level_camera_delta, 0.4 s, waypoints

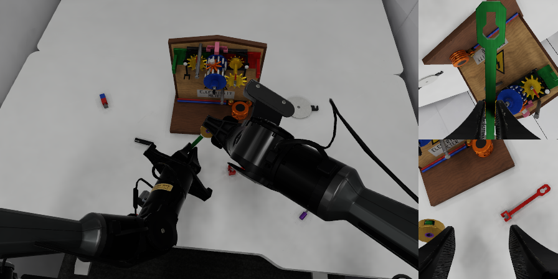R 54 479 277, -3 84 55, 85 30 -42, 45. L -41 534 282, 21 43 88, -75 -51 43, 7. Camera 702, 0 87 50, 100 0 0

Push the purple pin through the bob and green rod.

R630596417457527495481 L500500500500500500493
